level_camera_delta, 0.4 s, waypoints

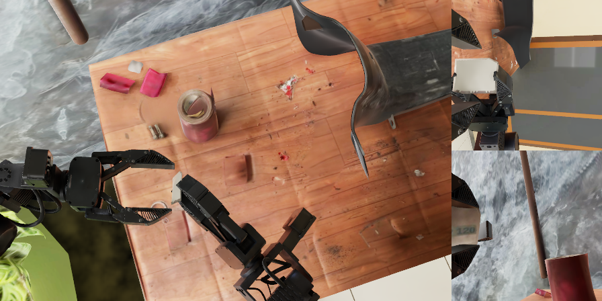R -70 768 170, -70 -20 69, -26 97 1, 49. L -89 768 167, 100 9 -2, -2 0 -100, 70. Camera 944, 0 96 29, 100 0 0

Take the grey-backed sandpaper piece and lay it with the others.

R500500500500500500495 L504499500500500500449
